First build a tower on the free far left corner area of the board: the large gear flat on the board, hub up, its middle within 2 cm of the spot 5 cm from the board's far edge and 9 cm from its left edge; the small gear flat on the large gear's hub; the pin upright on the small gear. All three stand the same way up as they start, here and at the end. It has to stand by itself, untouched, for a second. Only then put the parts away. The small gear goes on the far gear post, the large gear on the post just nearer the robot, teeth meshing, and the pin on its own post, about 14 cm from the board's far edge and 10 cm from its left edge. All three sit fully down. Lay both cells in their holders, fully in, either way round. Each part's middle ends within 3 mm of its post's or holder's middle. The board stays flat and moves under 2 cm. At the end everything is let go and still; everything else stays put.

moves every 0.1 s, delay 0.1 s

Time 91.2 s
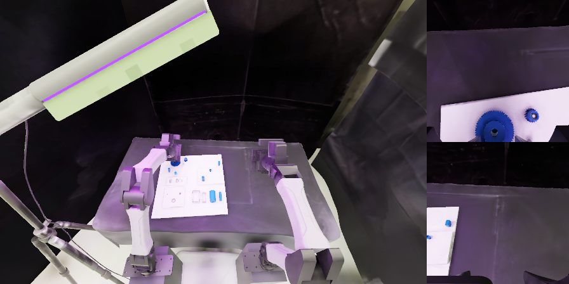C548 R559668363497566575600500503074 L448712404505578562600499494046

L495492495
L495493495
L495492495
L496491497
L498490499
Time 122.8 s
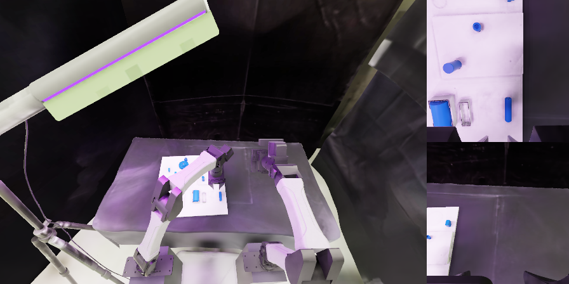C548 R559668363497566575600500503074 L511700351503599515600496504026

L513522493
L507523489497500503500
L503523489497500503500
L500521489497499503500
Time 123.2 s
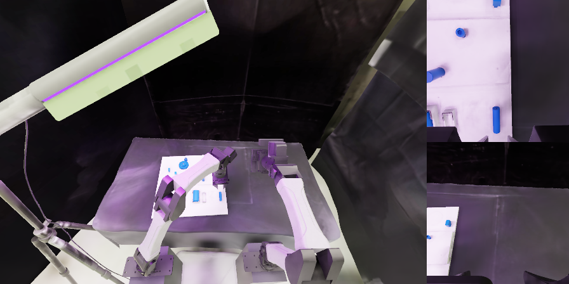C548 R559668363497566575600500503074 L516704353506598518600494504026

L498519489497499503500
L497519489497499503500
L498518489497500503500
L498517489497500503500
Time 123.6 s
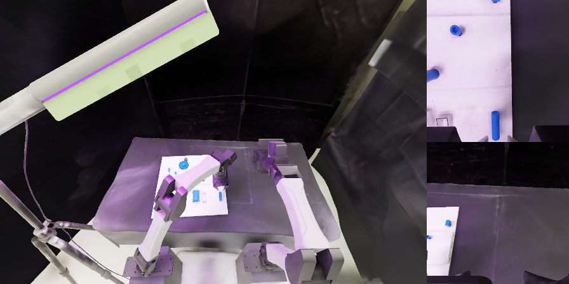C548 R559668363497566575600500503074 L516708353505598518600494505026

L498514489497500503500
L497513489497500503500
L497511489497500503500
L498510489497500503500
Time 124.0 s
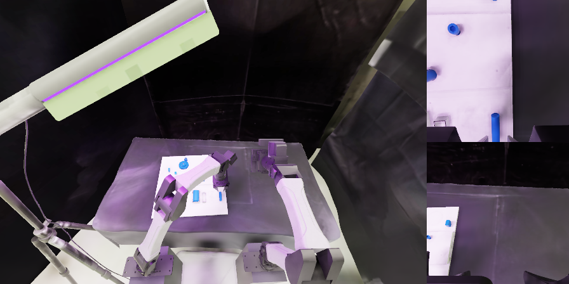C548 R559668363497566575600500503074 L516709353505598518600494505026

L498509489497500503500
L498509489497500503500
L498508491497500502500
L498505495
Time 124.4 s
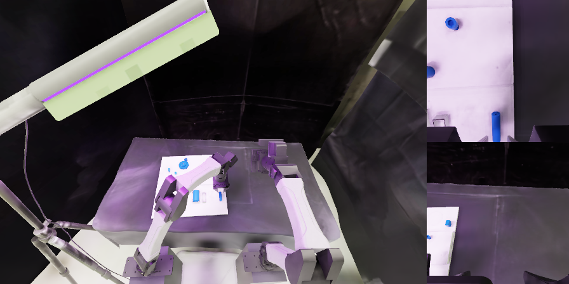C548 R559668363497566575600500503074 L516711351504599517600495504026

L498503498
hold
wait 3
L500504499
L500509498498500501500
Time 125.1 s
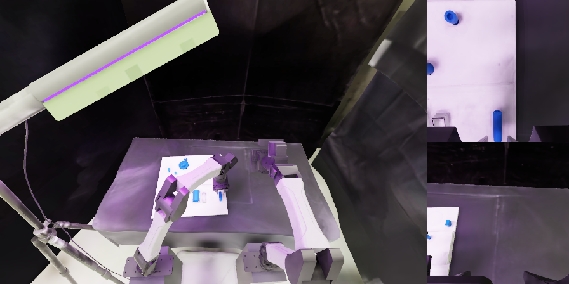C548 R559668363497566575600500503074 L516712350503599515600496505026

L501511499
L502511500498500501500
L503508501
L503506501
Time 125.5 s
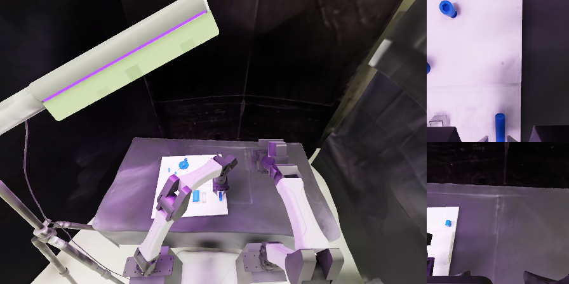C548 R559668363497566575600500503074 L515716349500599513600499505026

L504505502500500500500
L504503502
L503503502
L504501502
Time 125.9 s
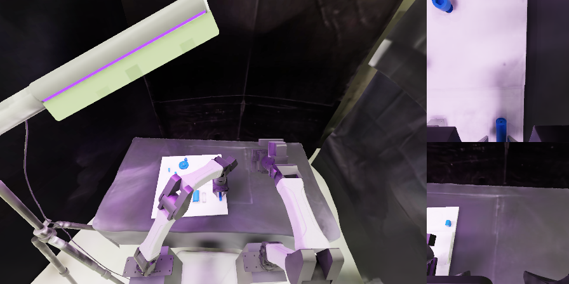C548 R559668363497566575600500503074 L515718349499599511600501505026

L505500502
L504500502
L503500502
L503500501
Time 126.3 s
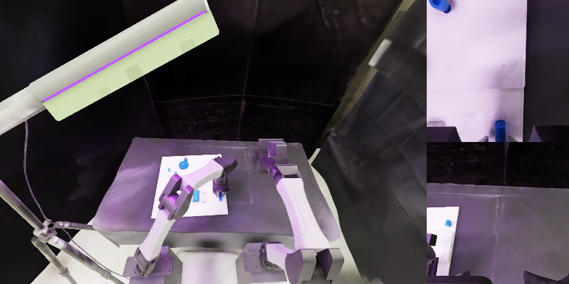C548 R559668363497566575600500503074 L515719349499599511600500505026

L503499501
L503499501
L503499501
L503499501
L502499500
L502499501
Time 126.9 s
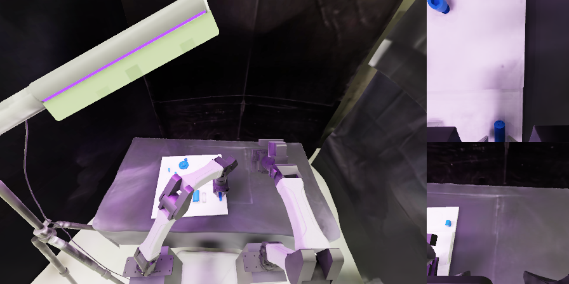C548 R559668363497566575600500503074 L515719349500599512600500505026

hold
hold
hold
L501499501500500500482
L501499501500500500482
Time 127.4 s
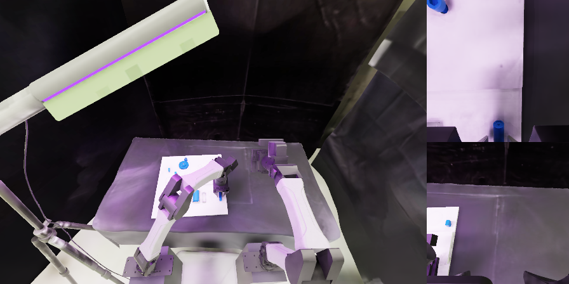C548 R559668363497566575600500503074 L515719349500599512600500505020

L501499501500500500494
hold
hold
hold
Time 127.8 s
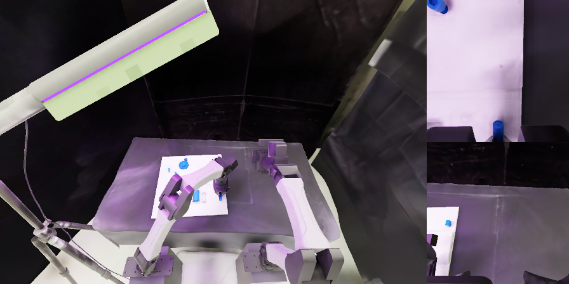C548 R559668363497566575600500503074 L516719349500599512600500505011

L501491501501500498500
L502483502503500497500
L499468501502500497500
L497453501501500497500
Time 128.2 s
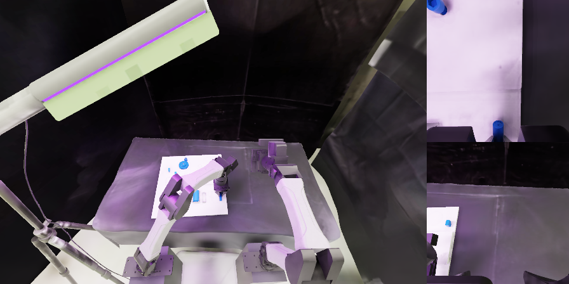C548 R559668363497566575600500503074 L516719349499599512600500505011

L485453503500499496500
L474462504500499495500
L463470502499499497500
L457482499497499498500
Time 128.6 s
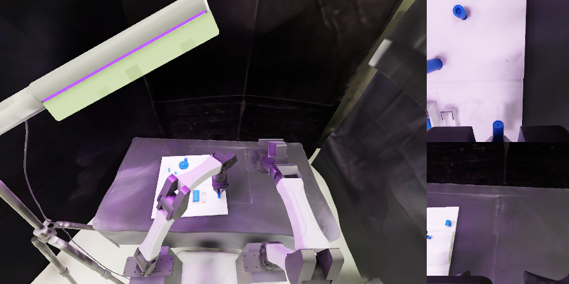C548 R559668363497566575600500503074 L512710349499599510600501506011

L461491496497500498500
L467497493496502498500
L475497495498502497500
L480494497500502496500
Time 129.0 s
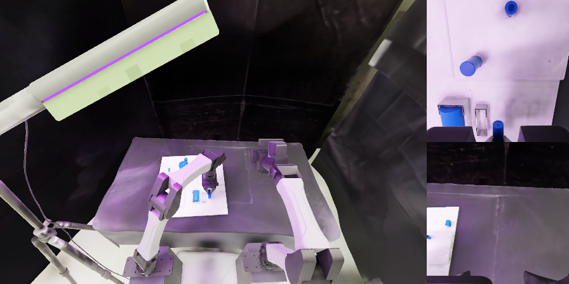C548 R559668363497566575600500503074 L500711348496600504600504508011

L486490498501502496500
L490491499501501496500
L493494499502501496500
L493496499501501496500
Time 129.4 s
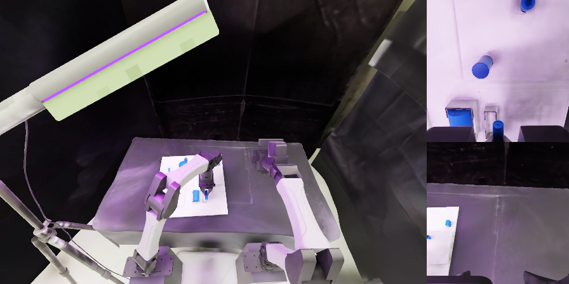C548 R559668363497566575600500503074 L497713348497600503600503508011

L492496498501501497500
L492496500501500497500
L492498499501500497500
L493496499501500497500
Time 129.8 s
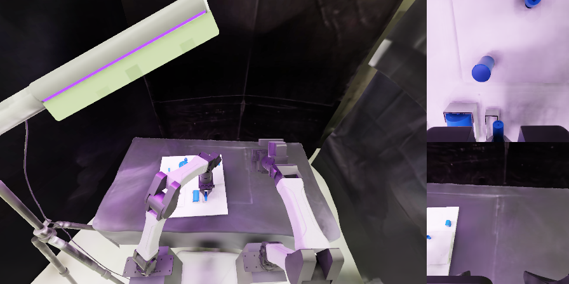C548 R559668363497566575600500503074 L496715347496600502600503508011

L493493499501501497500
L494492499501501497500
L494492499501501497500
L494492499501500497500
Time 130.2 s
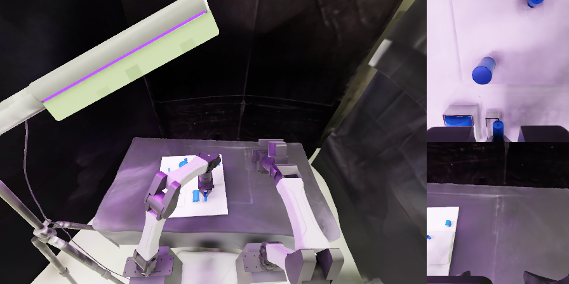C548 R559668363497566575600500503074 L496715347497600502600503507011

L494492499501500497500
L496492500501500497500
L499492501502500497500
L500495501
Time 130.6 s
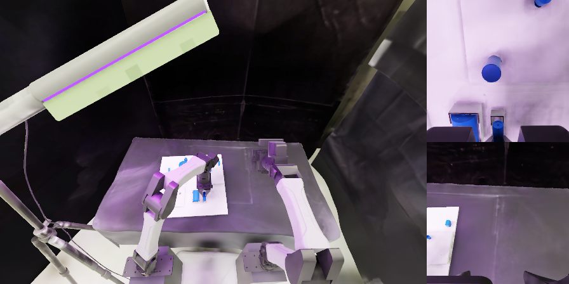C548 R559668363497566575600500503074 L494714347498600503600501508011

L500498500
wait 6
L499503500499500501500
L499505499
L499507499498500502500
L499509499498500502500
L499510499497500503500
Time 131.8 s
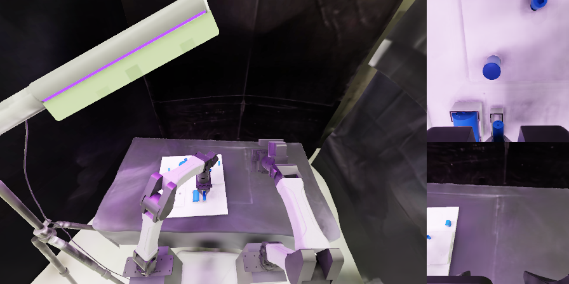C548 R559668363497566575600500503074 L494713347500600504600500507011

L498511498497500503500
L498512498497500503500
L498512498497500503500
L498512498497500503500
L498512498497500503500
L498512498497500503500
L498511498497500503500
L499506499
L500502500
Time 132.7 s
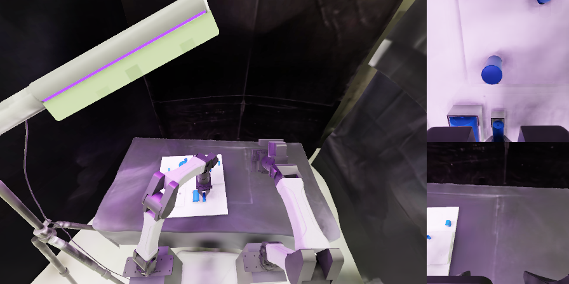C548 R559668363497566575600500503074 L494716347498600501600502507011

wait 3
L501499502
L501499502
L501499502
L501499501
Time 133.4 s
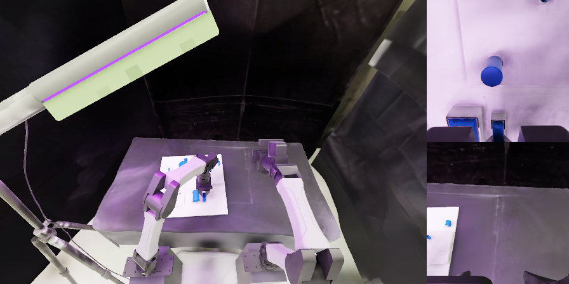C548 R559668363497566575600500503074 L494717347498600500600502507011

hold
hold
L500499502
L500499503502500500500
L500499504
L500499503
L500499503
L500499503
L500500502
L500501502
L500501502
L500502502
L500502502
L500502502
L500502501
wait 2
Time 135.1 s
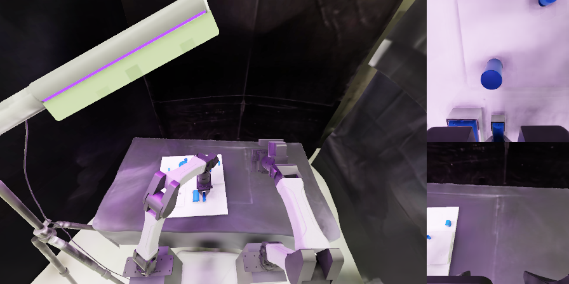C548 R559668363497566575600500503074 L494717348497600502600503507011

hold
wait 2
L500501499500500500513
L500501499500500500513
L499501499500500501509
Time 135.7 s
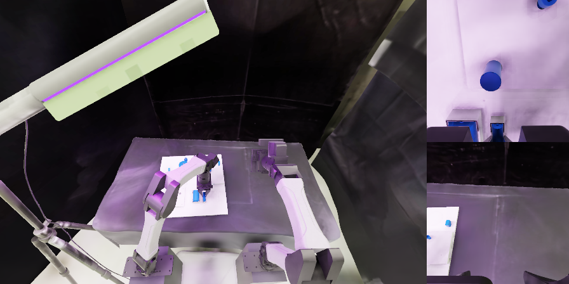C548 R559668363497566575600500503074 L494717348498600503600502507020

L497501496
L498501496
L498501496
L498500498
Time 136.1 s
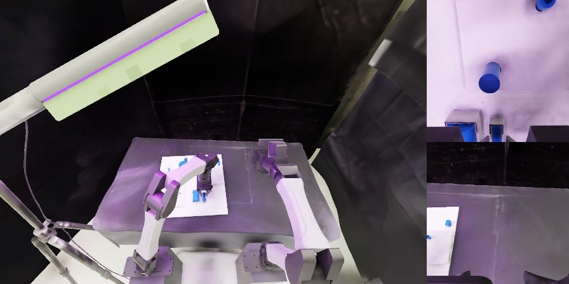C548 R559668363497566575600500503074 L494717348498600503600502507023

L498488498
L499476499
L502456503
L507438511505500497500
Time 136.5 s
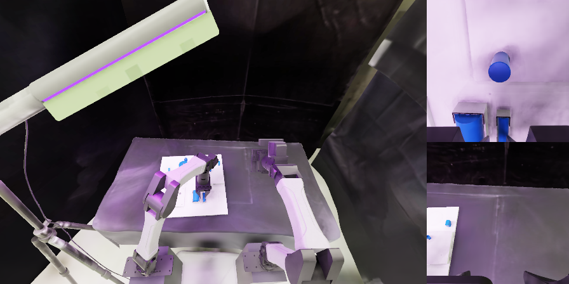C548 R559668363497566575600500503074 L492715345494600498600506507022

L508439512506500496540
L508446512507500495540
L506466509506500496538
L505480507505500496516
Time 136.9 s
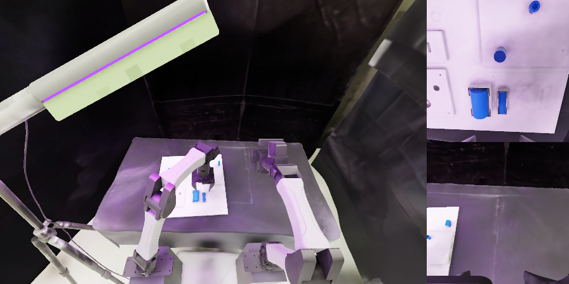C548 R559668363497566575600500503074 L493699347495600499600505507064

L504488505503500497505
L504489504503500497500
L504489504503500497500
L504489505503500497500
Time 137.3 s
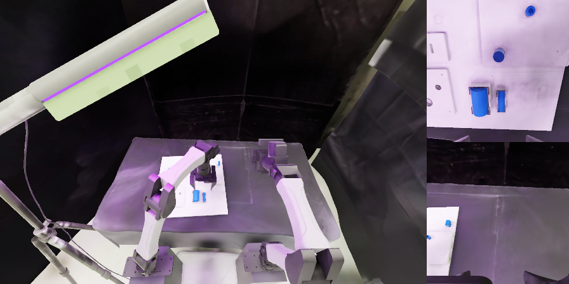C548 R559668363497566575600500503074 L493697347495600500600505507075

L504490504503500498500
L503493502
L501497500
L500498500
